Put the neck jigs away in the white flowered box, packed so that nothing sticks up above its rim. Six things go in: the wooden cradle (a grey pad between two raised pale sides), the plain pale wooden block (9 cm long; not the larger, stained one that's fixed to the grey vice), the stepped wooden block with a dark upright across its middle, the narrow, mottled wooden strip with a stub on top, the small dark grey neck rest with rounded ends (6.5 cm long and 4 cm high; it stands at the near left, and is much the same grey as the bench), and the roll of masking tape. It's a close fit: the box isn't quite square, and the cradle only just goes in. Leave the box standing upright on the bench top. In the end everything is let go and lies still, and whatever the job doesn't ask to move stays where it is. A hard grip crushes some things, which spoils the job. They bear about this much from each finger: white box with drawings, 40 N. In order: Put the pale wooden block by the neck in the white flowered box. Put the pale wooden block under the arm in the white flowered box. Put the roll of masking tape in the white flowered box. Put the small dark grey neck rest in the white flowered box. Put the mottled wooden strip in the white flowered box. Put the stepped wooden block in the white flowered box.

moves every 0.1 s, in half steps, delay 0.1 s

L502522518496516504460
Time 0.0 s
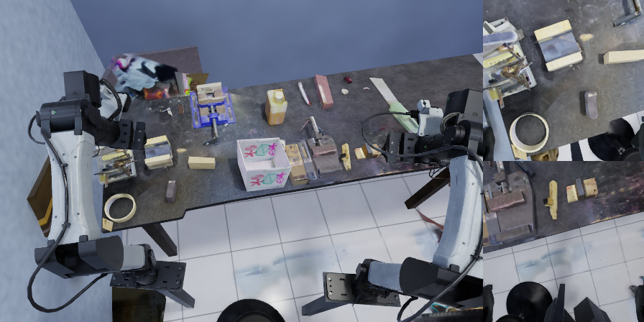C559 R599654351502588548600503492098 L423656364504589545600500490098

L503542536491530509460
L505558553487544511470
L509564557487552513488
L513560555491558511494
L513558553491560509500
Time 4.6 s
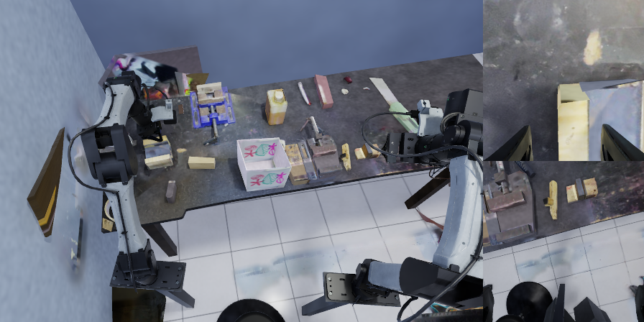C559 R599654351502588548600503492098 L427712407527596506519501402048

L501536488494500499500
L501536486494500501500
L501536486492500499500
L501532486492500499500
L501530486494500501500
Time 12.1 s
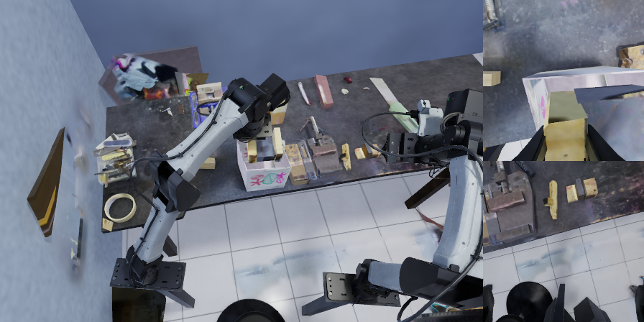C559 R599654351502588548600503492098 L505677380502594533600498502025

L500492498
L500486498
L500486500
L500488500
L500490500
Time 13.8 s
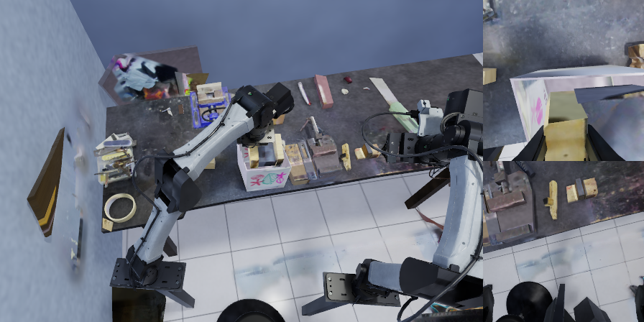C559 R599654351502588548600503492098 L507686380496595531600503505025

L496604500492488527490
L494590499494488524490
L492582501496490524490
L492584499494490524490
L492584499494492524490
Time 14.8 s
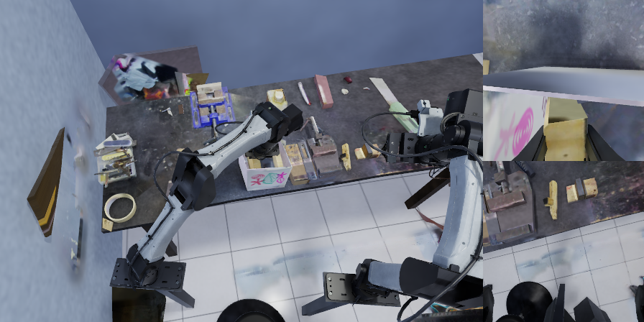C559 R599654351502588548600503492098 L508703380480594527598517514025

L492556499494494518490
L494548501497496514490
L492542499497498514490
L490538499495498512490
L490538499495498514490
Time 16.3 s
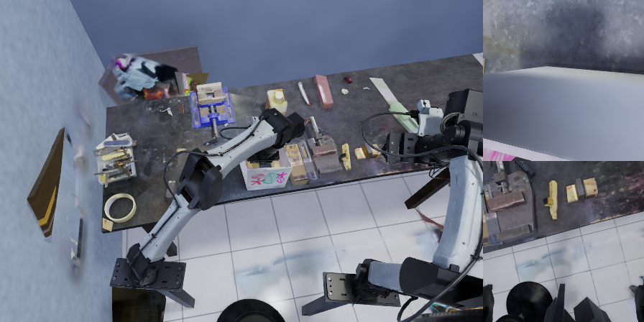C559 R599654351502588548600503492098 L507710381472593525596525516025

hold
hold
L500500500500500500514
L500500500500500500512
L500500500500500500510
hold
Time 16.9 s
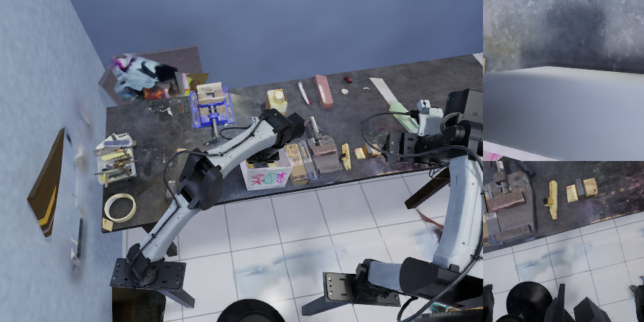C559 R599654351502588548600503492098 L507710381472593525596525516036

hold
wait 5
L500460500499508488500
L500420502498514476500
L498378502501518468500
L502344504508520459500
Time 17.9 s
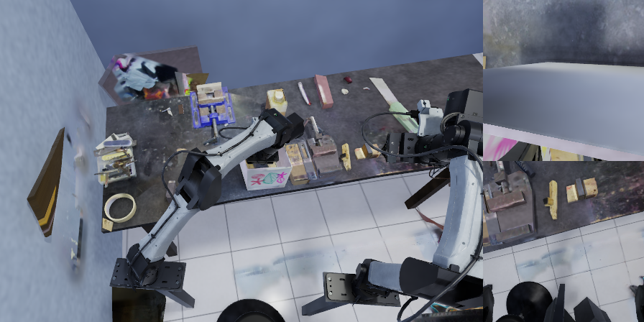C559 R599654351502588548600503492098 L507708379475594524597523511036

L481360510505530466500
L465388513500538478500
L451426512493548491510
L445454507490552499510
L446468503488556503505
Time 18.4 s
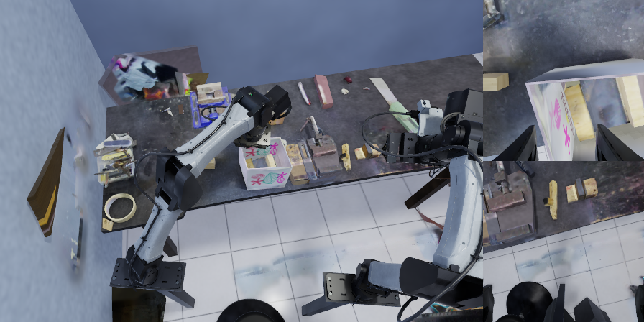C559 R599654351502588548600503492098 L502688381492596527599511493043

L447464503490556501500
L451464506492558497500
L451470504492558497500
L453478504492558497500
L455486504492558497500
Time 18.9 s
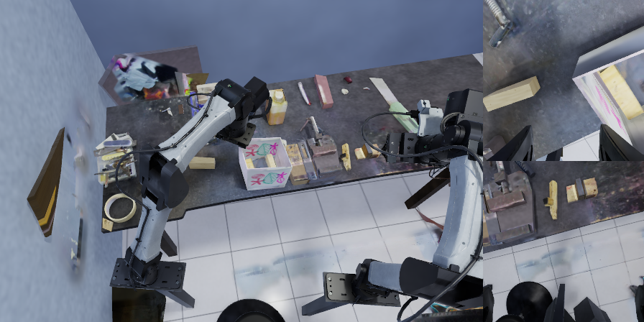C559 R599654351502588548600503492098 L490687382494598520589514458045

L457494504492558495500
L460496502492558495500
L460500502493558493500
L464502503493558493500
L464506501493558491500
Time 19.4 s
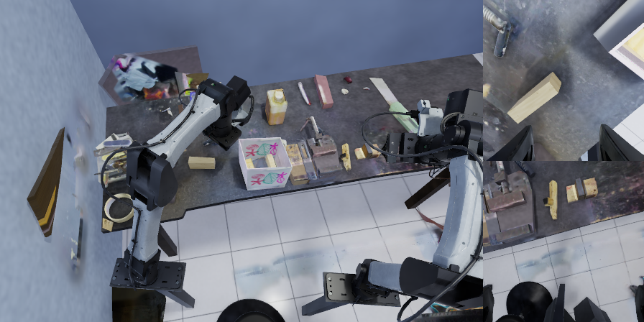C559 R599654351502588548600503492098 L482692383495599513573513433045

L466510503495558492500
L466512501495558492500
L466512501495558490500
L466512503495558490500
L468512503495558488500
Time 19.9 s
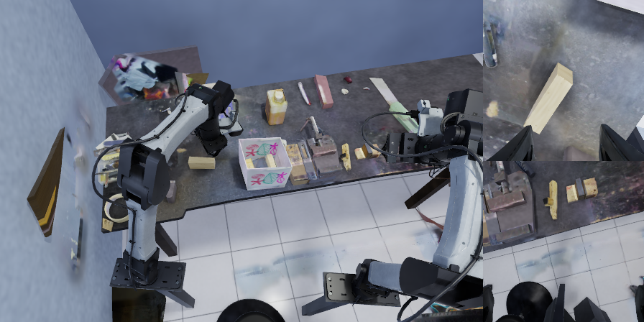C559 R599654351502588548600503492098 L473700384497600506547507412045

L482500502499544488500
L484498503499540486500
L486498505501538486500
L482500504499534486500
L490492503501526486500
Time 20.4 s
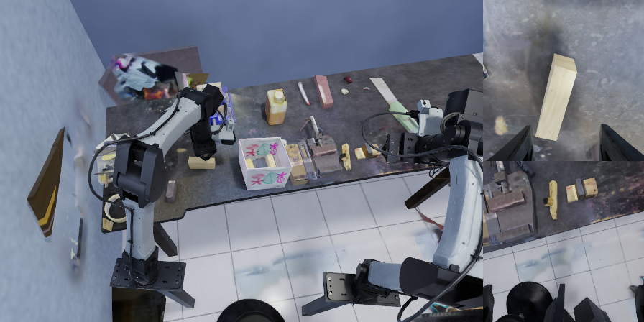C559 R599654351502588548600503492098 L468706384499600501522501402045

L494490503501522486500
L496492504501520486500
L492494505501518486500
L492496505501518488500
L492496505501518488500
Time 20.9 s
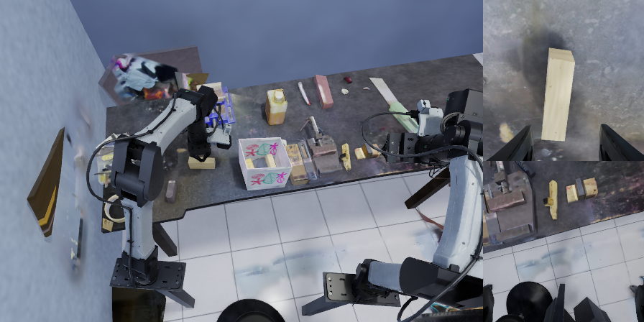C559 R599654351502588548600503492098 L465708384500600499509499400045

L492498505501518488500
L496496504501512488500
L500494504501508488500
L504490504501504488500
L504490504501502488500
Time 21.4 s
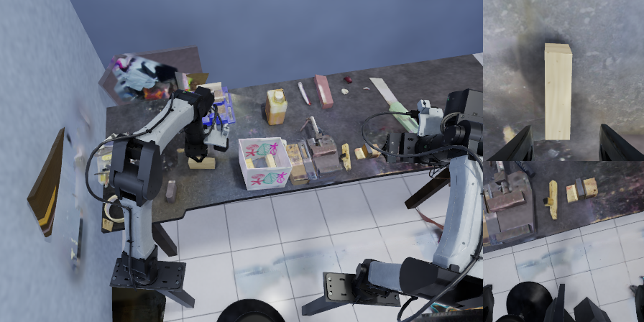C559 R599654351502588548600503492098 L463709384501600498500498400045

L502490504501500488500
L502490504501500488500
L502490502503500490500
L504490500503500494500
L504490498
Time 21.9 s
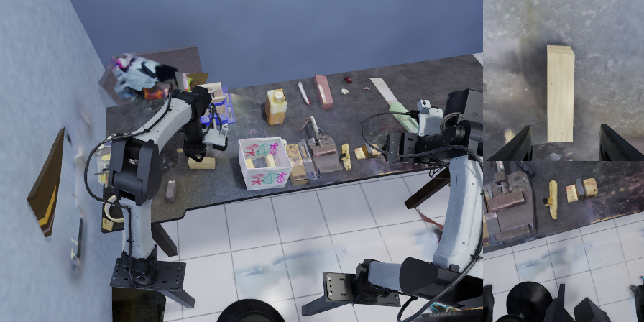C559 R599654351502588548600503492098 L463709385504600498500498400045

L502488500
L500490500
L500496500
hold
hold
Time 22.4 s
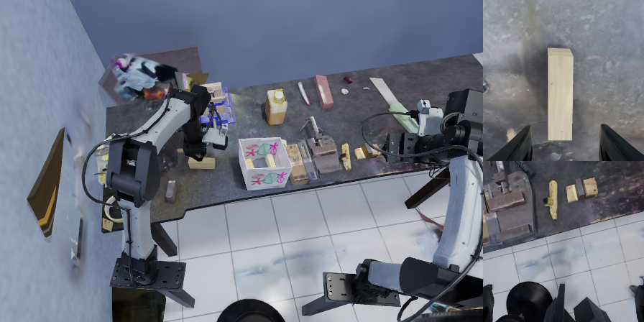C559 R599654351502588548600503492098 L464708384506600499500499400045

hold
L498532504
L493562507500502500500
L492552501
L490554495494502503500
L496560498494502501500
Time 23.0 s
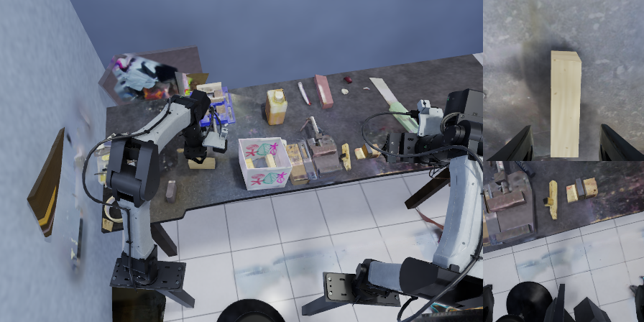C559 R599654351502588548600503492098 L464714386507600502499502400045

L497552492494502503500
L495540488492500503500
L495528486492500503500
L497522486494500503500
L498514482494500501500
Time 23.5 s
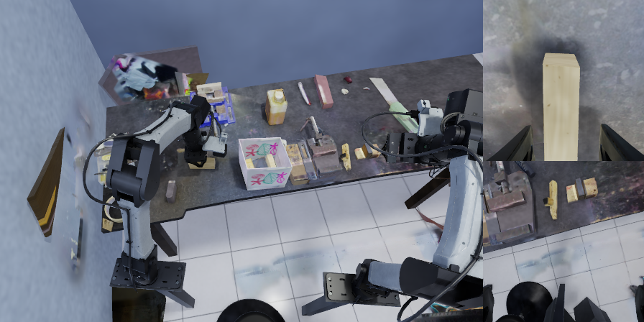C559 R599654351502588548600503492098 L463719384506600500499500400045

L500504478
L502496476
L504490476
L503490484
L505494484
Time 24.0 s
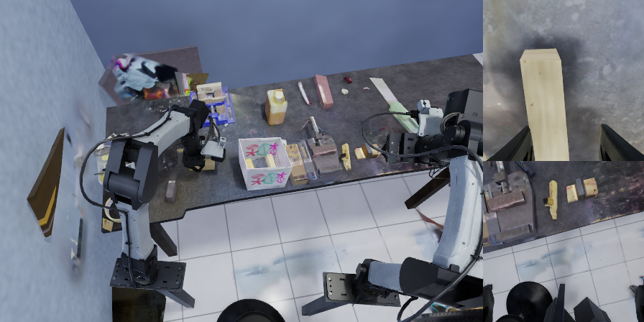C559 R599654351502588548600503492098 L462719380506600499499499400045

L506498482
L508498481
L510498481
L510500481
L510502481
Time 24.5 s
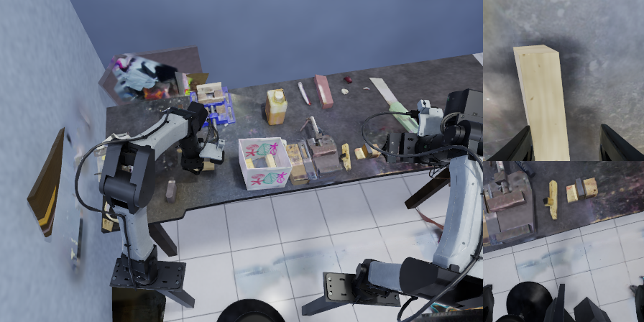C559 R599654351502588548600503492098 L461718377506600499500499400045

L511500487
L511500493
L510500495
L510500495
L510500497
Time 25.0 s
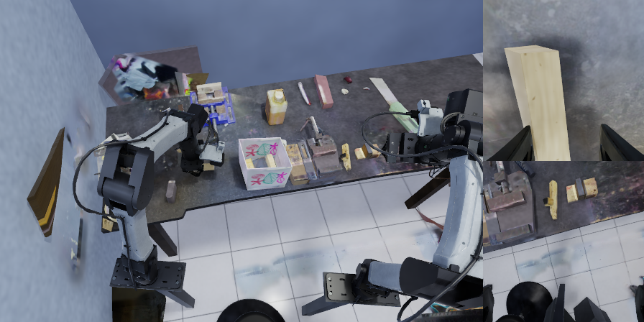C559 R599654351502588548600503492098 L461718376506600499500499400045

L508500497
L506500499
hold
hold
hold
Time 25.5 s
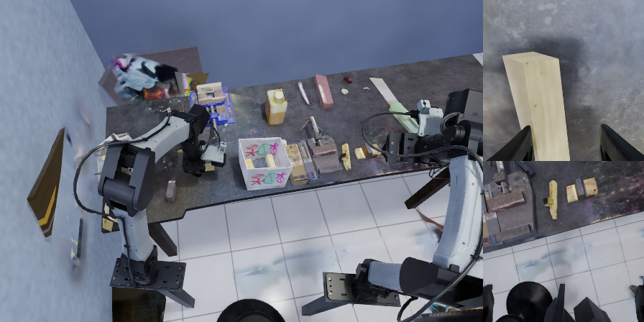C559 R599654351502588548600503492098 L462718375506600498500498400045

hold
L500498496
L499498490
L499498490
L499498488
L499498486
L499500488
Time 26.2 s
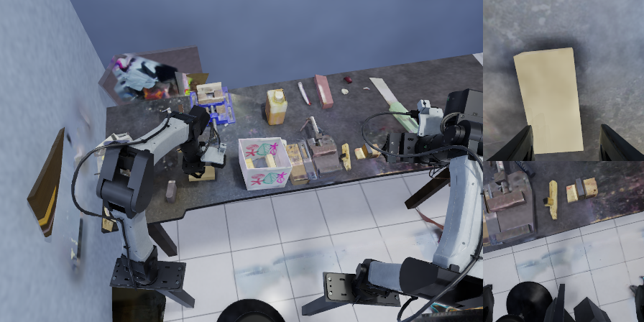C559 R599654351502588548600503492098 L462718374506600499500499400045

L501500494
hold
hold
hold
L509504509500492502521
L521506518500484502521
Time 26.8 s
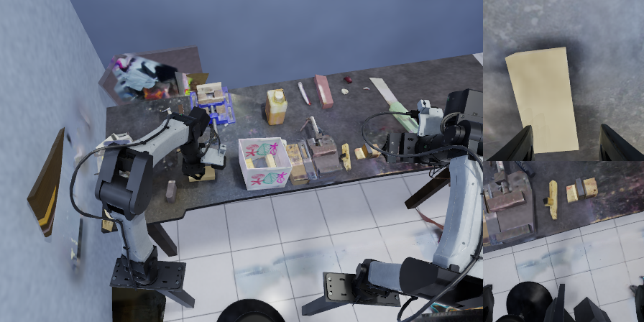C559 R599654351502588548600503492098 L463718372506600499500499400056

L524514526500480500510
L523522532500480500500
L516528527498482502500
L510528519498488502500
L507526517500492502500
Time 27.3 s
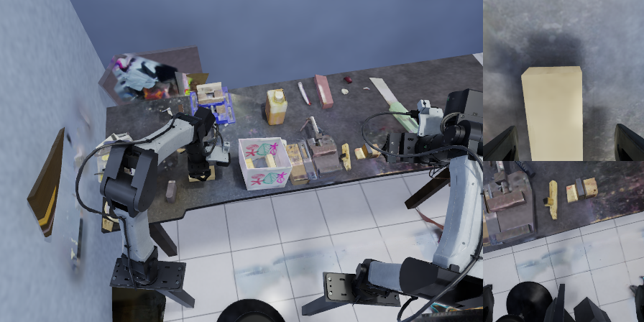C559 R599654351502588548600503492098 L466720375507600500510499401066

L503528514
L499532508
L498538502493500505500
L496538498493500505500
L494536495493500505500
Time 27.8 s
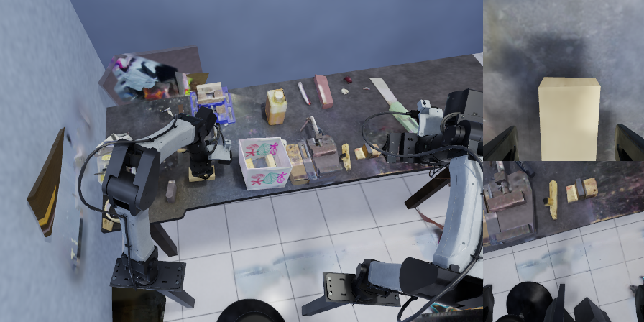C559 R599654351502588548600503492098 L468722377508600503512502401066

L493532493492500505500
L494530495492500505500
L494528495493500505500
L494526495493500505500
L494524495493500505500
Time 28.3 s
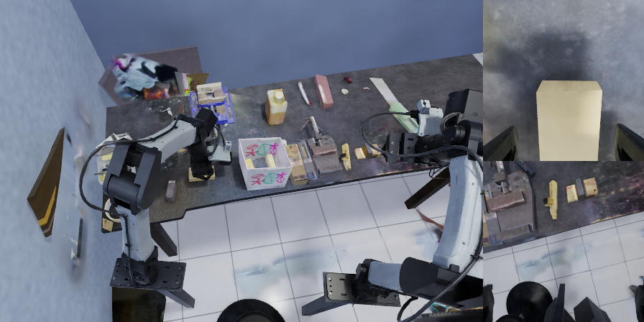C559 R599654351502588548600503492098 L467723377508600503512502401066

L494524495493500505500
L494520497493500505500
L496512500
L496504502500500502460
L498498504502500502460
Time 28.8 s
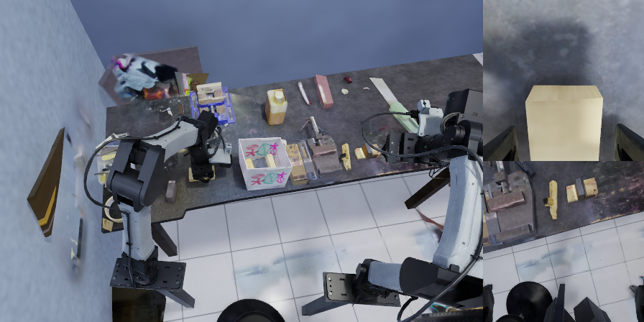C559 R599654351502588548600503492098 L467726376506600499512498401056

L498496502502500502460
L498496502502500500460
L500496502502500500460
L500496502502500500460
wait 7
L500466502500494500490
L500434502500488498490
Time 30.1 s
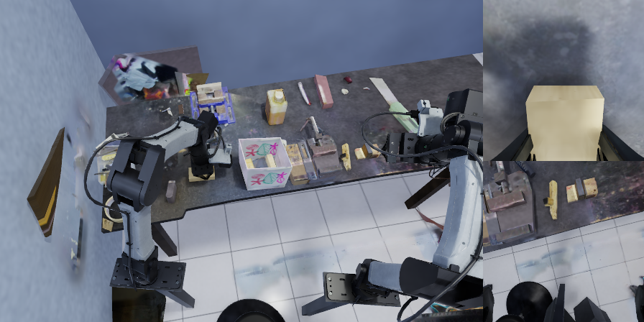C559 R599654351502588548600503492098 L467726376506600499512498401042

L503406508506472497490
L510390519513460491490
L512390519513452491490
L513396515511448491490
L521406512509446491490
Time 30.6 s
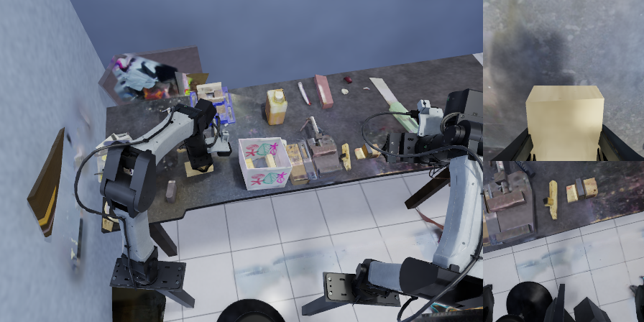C559 R599654351502588548600503492098 L467709376506600501534499406042

L527408510507444489490
L537412511507444489490
L541416510507442489490
L551422509507442487490
L553430509505442488490
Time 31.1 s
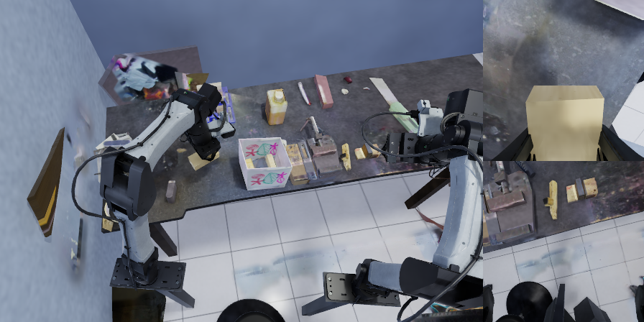C559 R599654351502588548600503492098 L473695377508599506559500420042

L557440509503440488490
L559452511499440488490
L561470509495440490490
L561476509495440490490
L565482510497440490490
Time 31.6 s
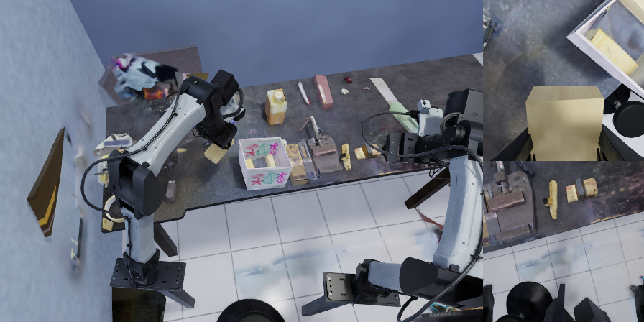C559 R599654351502588548600503492098 L485682378513598513582496443042

L565486510497440490490
L567496510495440490490
L569504510495440490490
L565510510495444490490
L557514509495450492490
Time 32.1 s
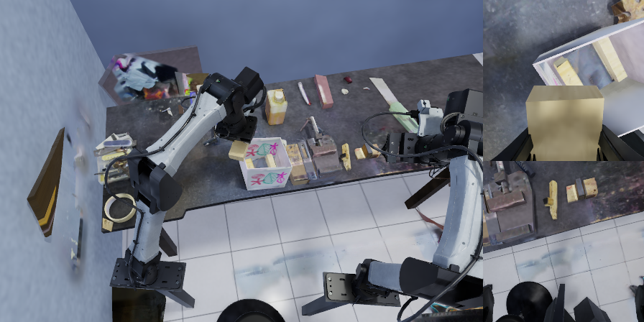C559 R599654351502588548600503492098 L500679378516597517596489473042

L545514510495456493490
L527512510496468496490
L521512510496474498490
L521510510498478498490
L523512508498480498490
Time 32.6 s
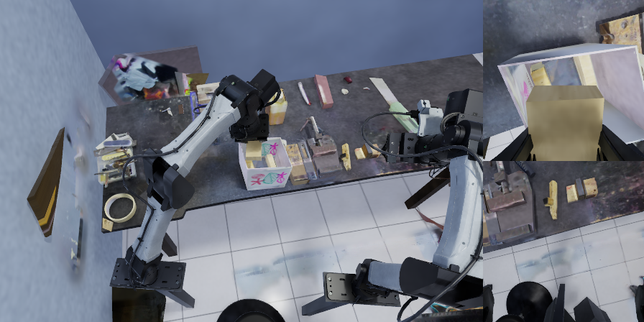C559 R599654351502588548600503492098 L508680378517597519598483495042

L522514506498482500490
L520514506498484500490
L517512508498484500490
L515514507498484500490
L513512507498488500490
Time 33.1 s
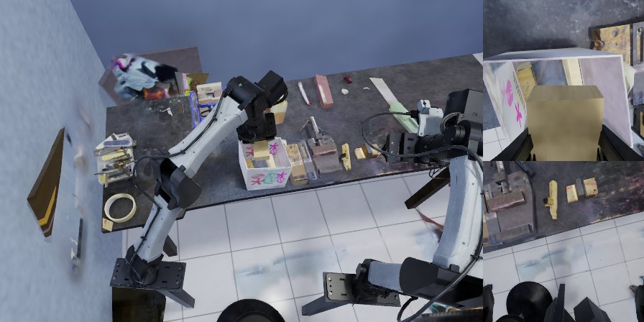C559 R599654351502588548600503492098 L513680379518596520598481504042

L509512507498492502490
L505512507
L503514508
L499514506
L499512506
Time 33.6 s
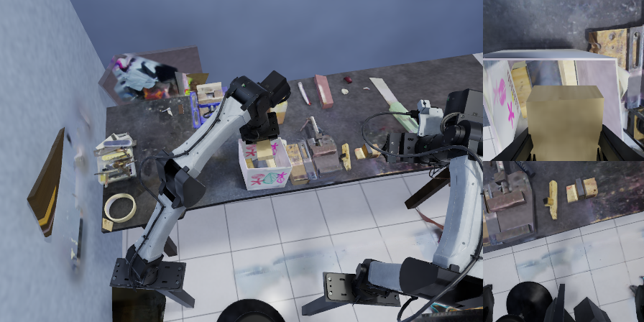C559 R599654351502588548600503492098 L514680379518596520598480508042

L499512506
L499512506
L500508504
hold
hold
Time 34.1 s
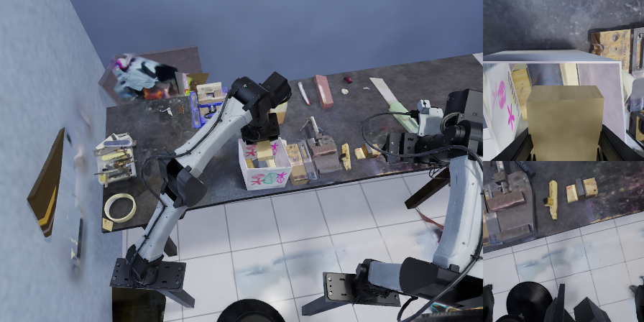C559 R599654351502588548600503492098 L514682379516597519598482508042

hold
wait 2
L500524502496498502490
L502550502492498503490
L500576502489496509490
L498582500489494513490
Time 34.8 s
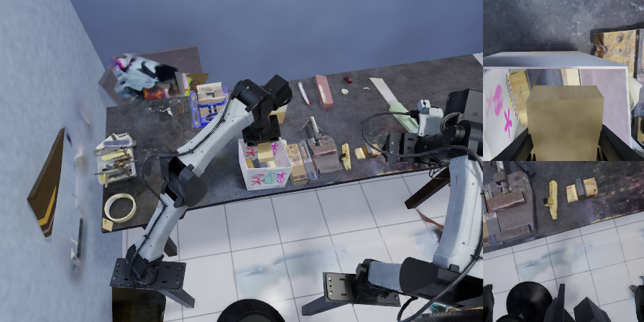C559 R599654351502588548600503492098 L515687380515597518598484509042

L498580500495490516490
L498582500497488516490
L496572498497490516490
L498562496497490514490
L498552498501490512490
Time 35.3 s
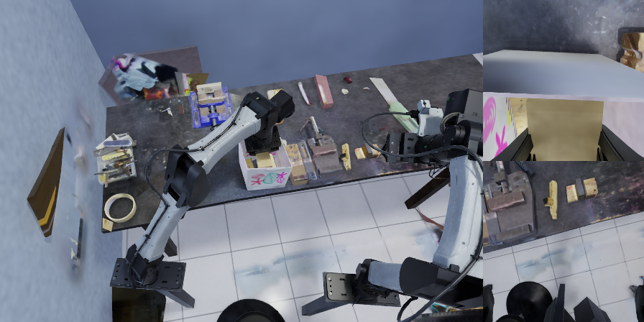C559 R599654351502588548600503492098 L515700381506599515599492515042

L498550498501492510490
L498546496499492510490
L496542496499494510490
L498532496499496508490
L499530494499496506490
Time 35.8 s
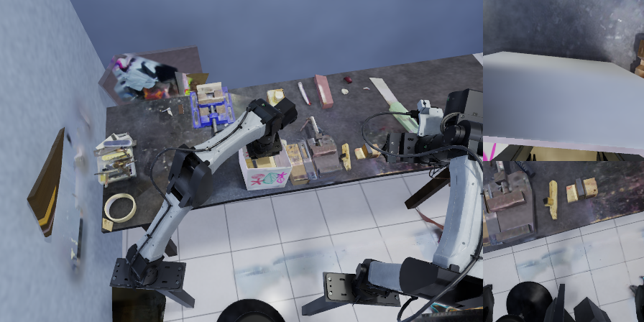C559 R599654351502588548600503492098 L515707381500599516598497520042

L499530494499496506490
L499532494499496506490
L498534496499496506490
L499532494499496506490
L497528494497498506490
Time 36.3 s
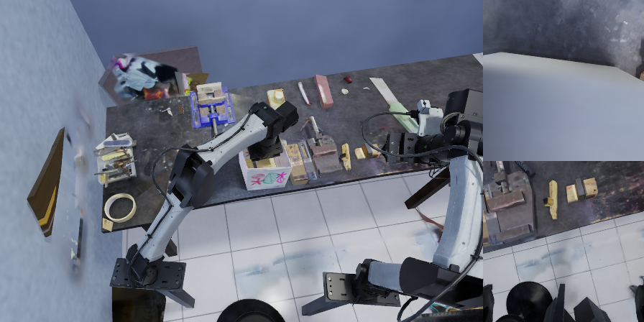C559 R599654351502588548600503492098 L515709381498599517597498523042

L497520494
L499518494
L499516494
L499514494
L499514494
